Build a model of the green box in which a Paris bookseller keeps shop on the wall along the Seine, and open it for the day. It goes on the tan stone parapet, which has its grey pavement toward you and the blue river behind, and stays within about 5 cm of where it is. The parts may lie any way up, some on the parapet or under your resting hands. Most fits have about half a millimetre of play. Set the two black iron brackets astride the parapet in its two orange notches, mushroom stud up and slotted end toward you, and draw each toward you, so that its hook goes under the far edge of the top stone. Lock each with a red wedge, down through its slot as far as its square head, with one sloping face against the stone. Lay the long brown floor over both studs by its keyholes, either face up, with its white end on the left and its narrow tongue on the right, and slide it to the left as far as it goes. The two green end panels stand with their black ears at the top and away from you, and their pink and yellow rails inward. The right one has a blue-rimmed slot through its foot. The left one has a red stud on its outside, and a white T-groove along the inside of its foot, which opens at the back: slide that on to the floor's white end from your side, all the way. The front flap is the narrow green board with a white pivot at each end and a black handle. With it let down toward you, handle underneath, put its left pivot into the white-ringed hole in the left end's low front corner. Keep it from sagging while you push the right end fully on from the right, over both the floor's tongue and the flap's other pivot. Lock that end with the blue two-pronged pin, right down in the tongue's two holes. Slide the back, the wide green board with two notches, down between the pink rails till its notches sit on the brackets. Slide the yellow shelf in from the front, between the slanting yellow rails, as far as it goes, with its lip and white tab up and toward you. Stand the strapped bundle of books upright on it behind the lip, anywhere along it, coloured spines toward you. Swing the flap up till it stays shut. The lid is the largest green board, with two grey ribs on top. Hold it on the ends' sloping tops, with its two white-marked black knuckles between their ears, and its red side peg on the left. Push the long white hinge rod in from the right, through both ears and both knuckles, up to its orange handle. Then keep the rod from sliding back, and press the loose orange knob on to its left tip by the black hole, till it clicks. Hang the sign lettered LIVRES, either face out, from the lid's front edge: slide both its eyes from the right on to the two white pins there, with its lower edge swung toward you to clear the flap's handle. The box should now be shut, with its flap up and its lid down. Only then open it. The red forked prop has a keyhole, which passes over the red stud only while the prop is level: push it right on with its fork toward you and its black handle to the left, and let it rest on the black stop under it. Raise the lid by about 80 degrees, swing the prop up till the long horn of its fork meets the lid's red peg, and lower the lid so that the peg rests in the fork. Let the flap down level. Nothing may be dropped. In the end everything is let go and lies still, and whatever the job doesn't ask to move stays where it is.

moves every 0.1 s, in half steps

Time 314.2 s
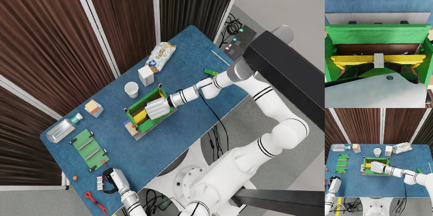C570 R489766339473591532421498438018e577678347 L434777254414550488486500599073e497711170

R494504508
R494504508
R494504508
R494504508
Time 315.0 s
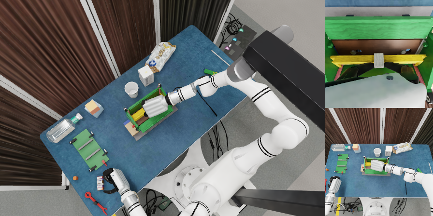C570 R486767343473591532421498438018e575680346 L434777254414550488486500599073e497711170

R498502504
R499502502
hold
hold
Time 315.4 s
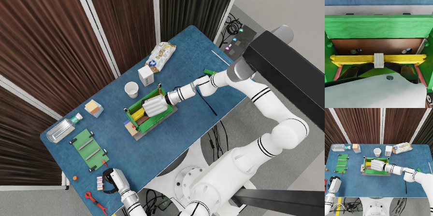C570 R486767343473591532421498438018e575681346 L434777254414550488486500599073e497711170

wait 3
R500502500500502500500
hold
R499502502
R498502504
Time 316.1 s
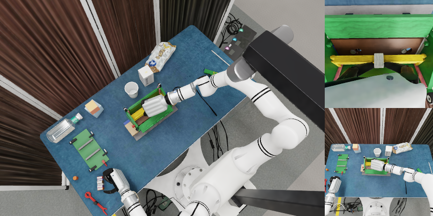C570 R486767343473591532421498439018e575681346 L434777254414550488486500599073e497711170

R497502505
R497504507
R497504507
R497502505
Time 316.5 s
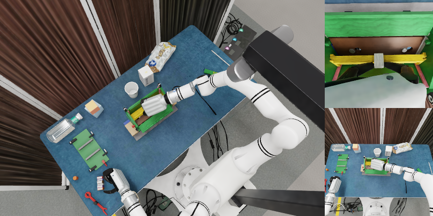C570 R485767344473591532421498439018e574682346 L434777254414550488486500599074e497711170

R498502504
hold
hold
hold
hold
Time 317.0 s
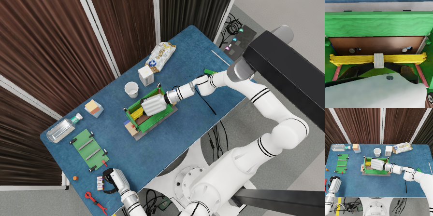C570 R485767344473591532421498439018e574682345 L434777254414550488486500599074e497711170

R502502501500500500520
R502502501500500500520
R499500502500500500511
R501502503501502498505
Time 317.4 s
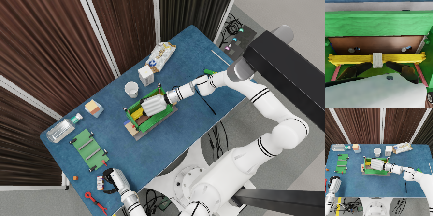C570 R484767344472591532421498439027e574682345 L434777254414550488486500599074e497711170

R501502503
hold
hold
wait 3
R504494500 L500514500500500504500
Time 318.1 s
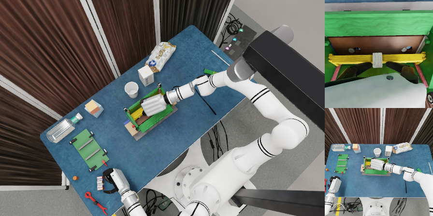C570 R485767344473591532421498439027e574681346 L434777254414549488486500599074e497713171

R506488496 L502530501499500511500
R514472493499502502500 L503554504499502517500
R518458491496502505500 L500568504499502521500
R510468494496502505500 L502546505498500514500
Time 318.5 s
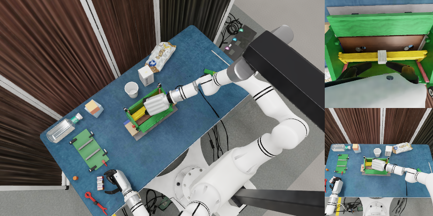C570 R488763344474591533420499440028e578676347 L434788253409539487486500599074e498721178

R525474508495508506500 L497528505500500509500
R543470516491514509500 L486524502500500509500
R541472520489514508500 L487526498497500507500
R532478513490510506500 L496512505
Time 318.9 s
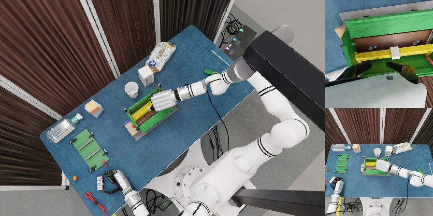C570 R496760347474591531416493447028e585674351 L432792253407534487486500599074e498726184

R527480513492508507500 L496504503
R524482514494508508500 L497502501
R519486511495508506500 L497500501
R514488509496506505500 L497500501
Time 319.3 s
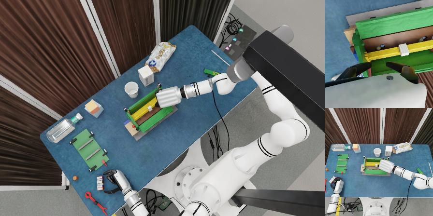C570 R502758350473592529413489452028e590673352 L431793253407534487486500599074e498727185

R510486507497504505500
R508486506497504505500 L496502500
R508488506497504505500 L496502500
R508488506497504505500
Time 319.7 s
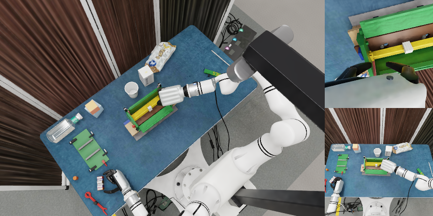C570 R504757352472592528412487454028e592673353 L431793253407534487486500599074e497727185

R508488506497504505500
R503490504
R497492501
R496492500
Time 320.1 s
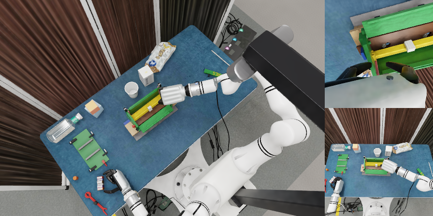C570 R505757352472592528411486456028e594673353 L431793254407534487486500599074e497727185

R496492500
R496492500
R497494501
R498496499
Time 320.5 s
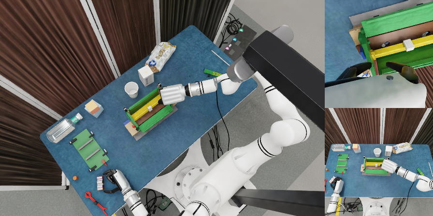C570 R505756352471592528412485456028e594673353 L431793254407534487486500599074e497727185

hold
hold
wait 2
L496500498
L492502498
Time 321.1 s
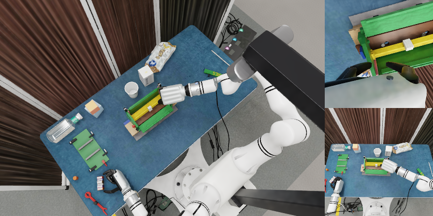C570 R505756352471592527412485456028e594673353 L431793254407534487486500599074e497727185

L487504498
L486504498
L489504499
L490504497
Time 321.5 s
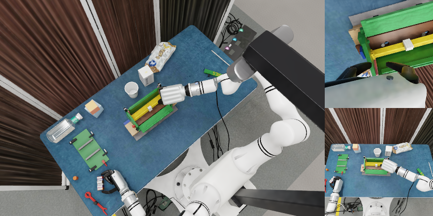C570 R505756352471592527412485456028e594673353 L428794253407534487486500599074e496727187

L487504498
L489502499
L494502499
hold
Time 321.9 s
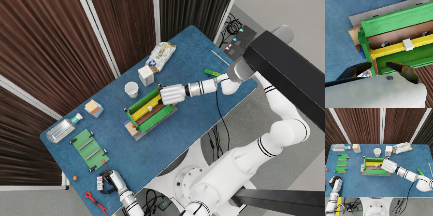C570 R505756352471592527412485456028e594673353 L426794253407534487486500599074e495727188

hold
hold
hold
L500500500500502500489
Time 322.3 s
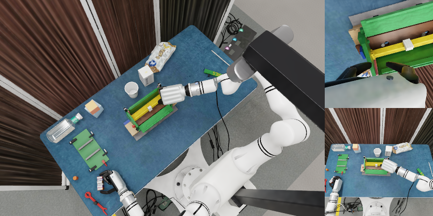C570 R505756352471592527412485456028e594673353 L426794253407534487486500599074e495727188

L500500500500502500489
L500500500500500500491
L498500499500500500495
L498500499500500500460
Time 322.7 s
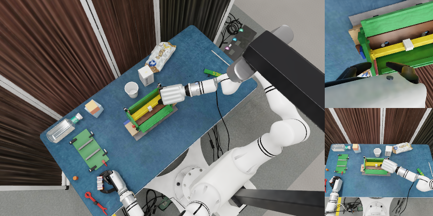C570 R505756352471592527412485456028e594673353 L426794253407534487487500599064e495727188

L498500499500500500460
L498500499500500500460
L498500499500500500460
L500500500500500500460
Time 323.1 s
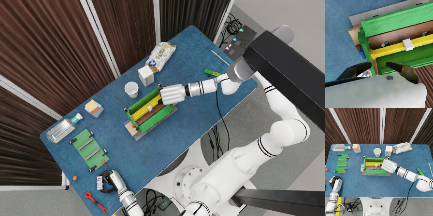C570 R505756352471592527412485456028e594673353 L426794253407534487487500599063e495727188

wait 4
R514496509497504501500 L500494500
R526492515496508503500 L500486500
R545488526493514505500 L502472501
R559488530489518508500 L504460502500502500490
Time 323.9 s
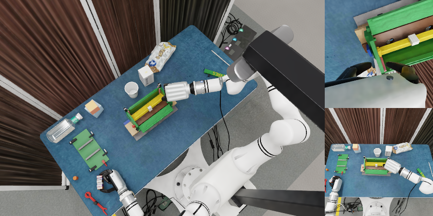C570 R510754355470592526410481461028e598672354 L426792254407534488487500599063e494726186

R552490530490516506500 L501462503
R551490527490514506500 L508464515500504500490
R556484531490516506500 L519462529500508500490
R565486536490518506500 L525458536501512498490
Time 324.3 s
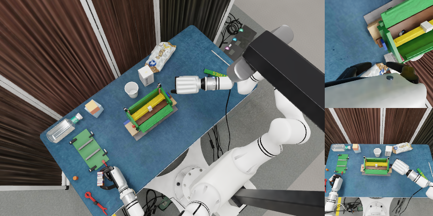C570 R522751363468592524407474475028e609672355 L429783258406534493493500600063e493720180

R561484534489518508500 L528462540501514498490
R562486532489518508500 L530466548500516500490
R560486531489518508500 L536468555500518500490e497490492
R540492519493510505500 L524478538500512500490e503496495
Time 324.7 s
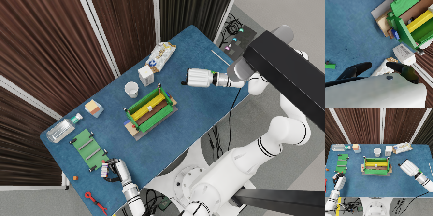C570 R534748369465591521406467489028e618671354 L435776268406534503504500600063e490717178

R539492521494510504500 L523476535500510500490
R550488526490514506500 L528472542500514500490
R563486535490518506500 L536464555502518501490
R541492522494512504500 L522476537500512500490
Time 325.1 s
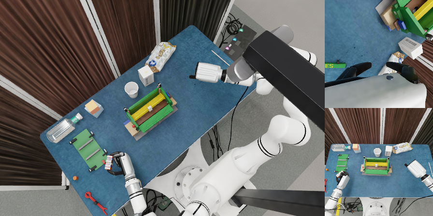C570 R543745374463591520407463500028e624670353 L441771276407534512513500599063e489715178

R539490521493510505500 L523476540500512500490
R550488526490514506500 L528470549500514500490
R562486537492518507500 L536462559502518501490
R541492522494512504500 L522476537502512501490
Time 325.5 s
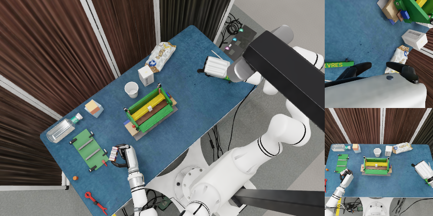C570 R552743379461590518410459510028e628670351 L446766284408535520522500598063e486713179

R541492522494512504500 L520476536500512500490
R550488526490514506500 L529470547500516500490
R561486536490518506500 L536460559502518501490
R540490523496512505500 L524476538500512500490e494502508
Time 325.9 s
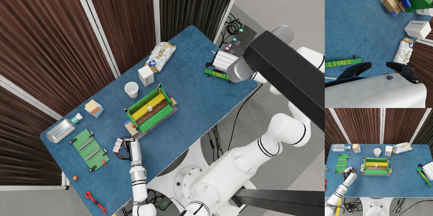C570 R562740385459589517413456522028e633668349 L452761294411535530532500595063e482712182

R541490522496512505500 L524476538500512500490
R550488526490514506500 L529470547501514503490
R562486537490518506500 L538462560502518501490
R540492523496510505500 L523474540502512501490
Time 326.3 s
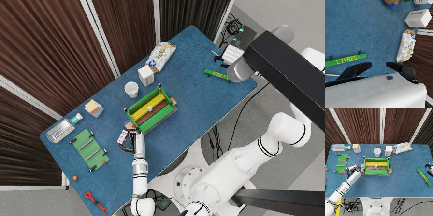C570 R572737390456588516418453533028e637667347 L458755303414534539541500591063e479712185

R541492522496510505500 L524476538500512500490
R550488526490514506500 L530474548500516500490
R562484537490518506500 L538464560503518499490
R540490523496512505500 L524476538502512501490
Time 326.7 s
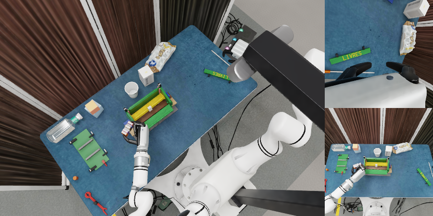C570 R581735396453587515424452543028e640666345 L464751312419534547550500586063e474710191

R537492520496512505500 L525484541500512500490
R542490523490512506500 L532488553500518500490
R554486530491516505500 L539484563502520501490
R535492519496510503500 L524490538501512503490e481494535
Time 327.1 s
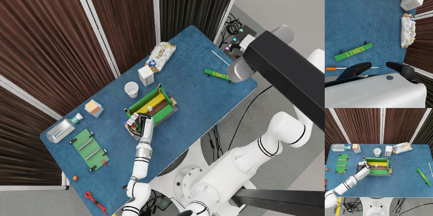C570 R589732400451586515430451552028e642665344 L470748322425534556560499580063e468708200

R522500510497506501500 L526500539499512502490
R518498509496504503500 L532506553500516500490
R521496512496506503500 L542504565502522501490
R515498510 L528502540501514503490
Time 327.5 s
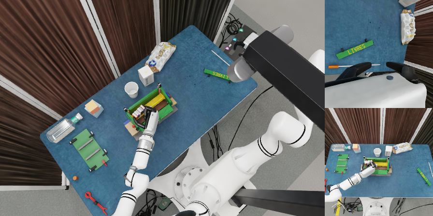C570 R593731402450585516433451556028e643665343 L476749332431535564568499573063e464706211

R505500503 L524508538500512504490
L529516547500514500490
L534514550502516501490
L527510537502514501490
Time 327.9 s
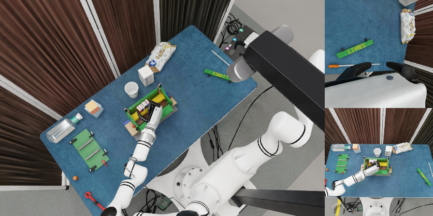C570 R593731403450585516433451556029e643665343 L481752340437535569574500567063e463704222

L519514529502510501490
L513514524501506503490
L511514519500506500490
L510510516
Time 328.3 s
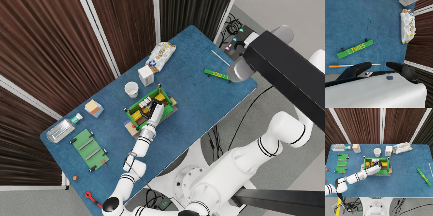C570 R593731403450585516433451556029e643665343 L482755344440535572577500564063e463703228

L509508513
L510510511500504500490
L506510510
L502510510
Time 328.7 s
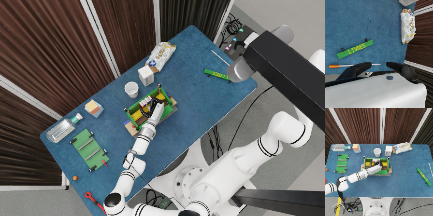C570 R593731403450585516433451556029e643665343 L483757346441534573578500563063e464704232

L504510506
L503504504
L504502502
L504500500
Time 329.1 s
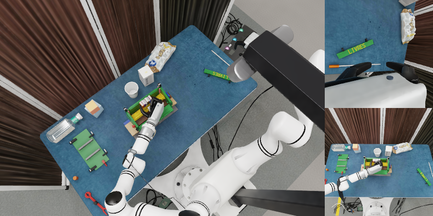C570 R593731403450585516433451556029e643665343 L483758347441534573578500563063e464704233

hold
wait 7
L499500497
L500502496503502499490
L497506496504502500490
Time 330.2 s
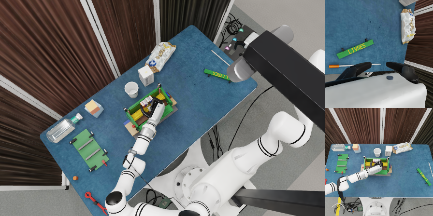C570 R593731403450585516433451556029e643665343 L484757347442534574579499562063e464705233

L495510496505500503490
L498514499505500503490
L498516499505500503490
L498516499
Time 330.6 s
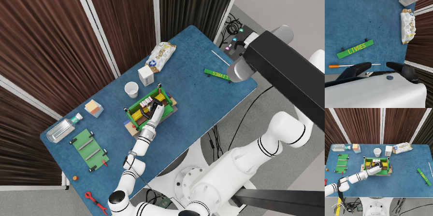C570 R593731403450585516433451556029e643665343 L483760346442530576579498562063e466708233

L500516500
L498516499
L500516500
L500512500496500498490
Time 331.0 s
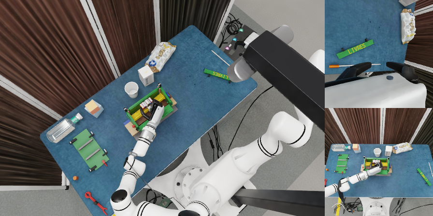C570 R593731403450585516433451556029e643665343 L483763346441529575579498562063e468710234

L500512500493500497490
L499506502486500491490
L497502501482500487490
L495498502482500487490
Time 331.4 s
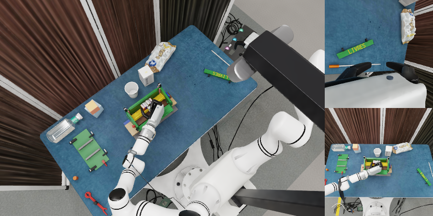C570 R593731403450585516433451556029e643665343 L484765346444540572578498562063e466707235

L494500504482500487490
L494500504485500490490
L495498502488500492490
L497502501493500497490
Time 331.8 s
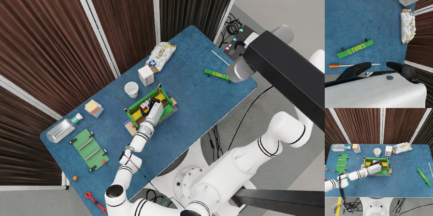C570 R593731403450585516433451556029e643665343 L483765346448553567578498562063e464700238

L497502501
L498506499498500499490
L497506501
L497506501
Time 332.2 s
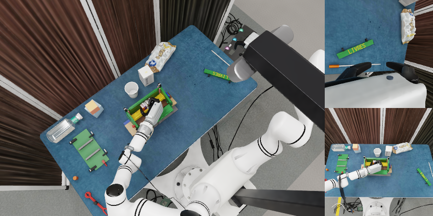C570 R593731403450585516433451556029e643665343 L483765346448554567578498562063e464700238

L500506500
L500506500
L500500500
hold
hold
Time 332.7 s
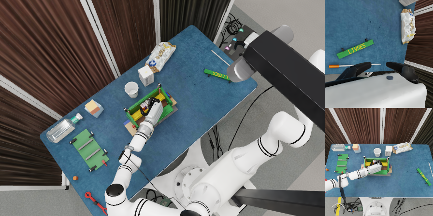C570 R593731403450585516433451556029e643665343 L483765347448554567578498562063e464700239

hold
hold
hold
L500500500500500500522
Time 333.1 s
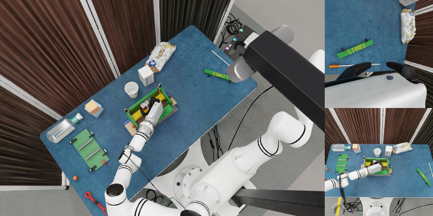C570 R593731403450585515433451556029e643665343 L483765347448554567578498562063e464700239

L500500500502500501522
L500500500500500500518
L500500500501500498505
hold
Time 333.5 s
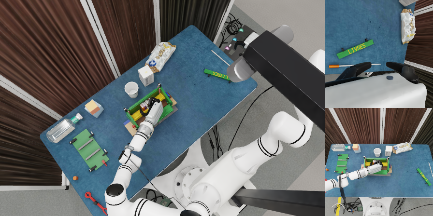C570 R593731403450585515433451556029e643665343 L483765347449554567578498562071e464700239

hold
hold
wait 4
L503496495
L507492490
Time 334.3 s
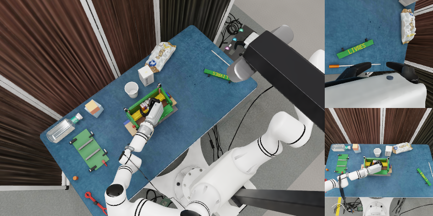C570 R593731403450585515433451556029e643665343 L484765346449554567579498562071e464700238

L509490477500500500460
L507488468500498500460
L497502465500498500460
L490514471499498497460
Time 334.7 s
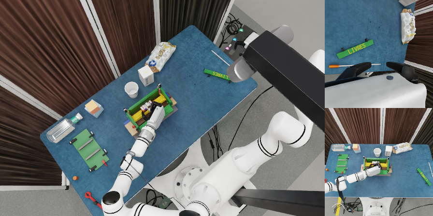C570 R593731403450585515433451556029e643665343 L485764341449553568578497562063e462700233

L486520473498500499460
L485524475
L488526479
L488530479493498501490
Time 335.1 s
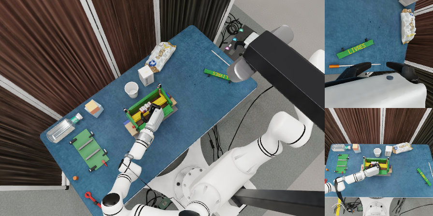C570 R593731403450585515433451556029e643665343 L484763339450551569579495561063e462700231

L486532478493498501490
L485536475492498503490
L485540475490498502490
L486544473490498502490
